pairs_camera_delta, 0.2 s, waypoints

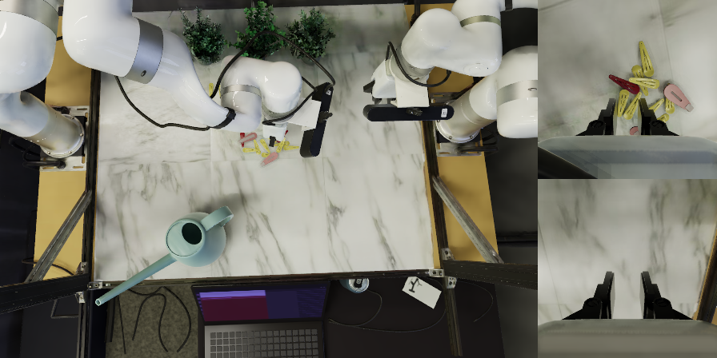R 281 -199 890, 0 17 98, 100 -3 0, 25. L 19 -128 949, -1 18 98, -23 96 -18, 22. Camera 967, 0 -17 -98

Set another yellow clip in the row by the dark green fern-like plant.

R: position x=-1 y=+1 z=-1 rotation rx=+0.0 ry=-0.1 rz=+0.0 grip=-1 | L: position x=+58 y=+31 z=-5 rotation rx=+0.3 ry=-2.7 rz=-18.7
